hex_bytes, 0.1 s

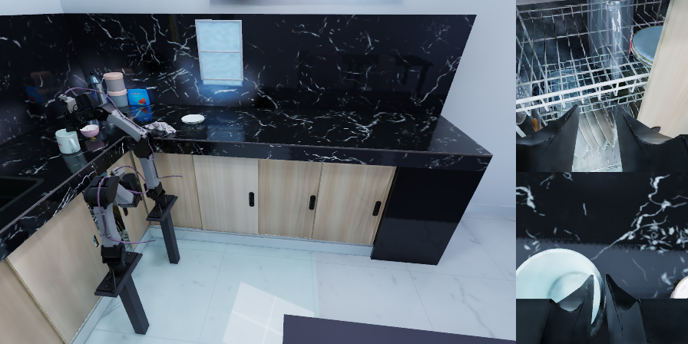R -968 541 1300, -96 28 3, 3 -1 100, 11. L -786 837 1182, -94 -3 35, 35 2 94, 35. Camera 649, 0 52 85, 100 0 0

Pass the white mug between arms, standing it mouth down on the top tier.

7FA8007FF800800800FFF800800800800800800968
